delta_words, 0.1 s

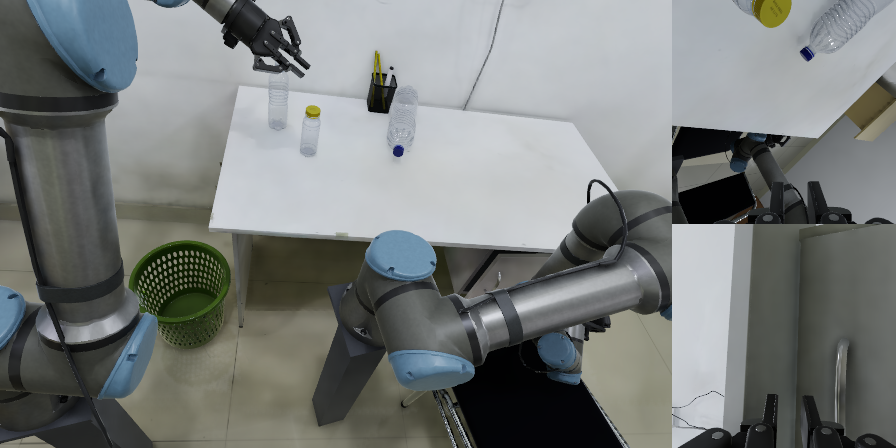R 788 804 636, 23 -39 89, -2 91 41, 18. L -7 455 819, 84 53 -12, 46 -57 68, 18. Camera 1478, 11 76 64, 99 -15 0

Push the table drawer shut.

done
